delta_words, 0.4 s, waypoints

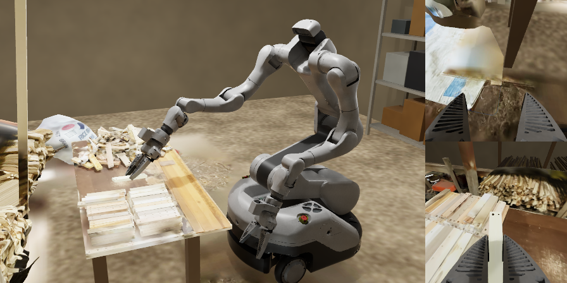R -357 765 1669, -59 66 -47, -62 1 79, 29. L 158 1033 1512, -43 87 -24, -46 1 89, 119. Base. Camera 869, 0 34 94, 100 0 0

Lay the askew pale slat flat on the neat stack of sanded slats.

R right 36 up 3 near 44 tipaway 1 cw 12 tipright 3 close 29 L right 0 B500500500
